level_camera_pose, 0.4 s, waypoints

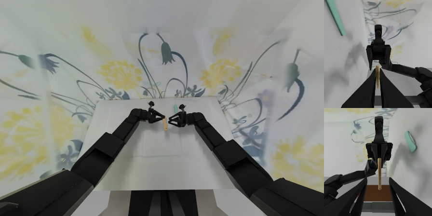R 56 517 205, -100 0 -8, 0 100 -1, 51. L 12 521 227, 99 0 -11, 0 -100 0, 8. Base. Camera 641, 1 87 49, 100 -1 0
R514629301400500492500600499051 L503630307599500489500400500008 B500500500

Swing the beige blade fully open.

R515630302400501492501600499052 L502631308599500490500400500000
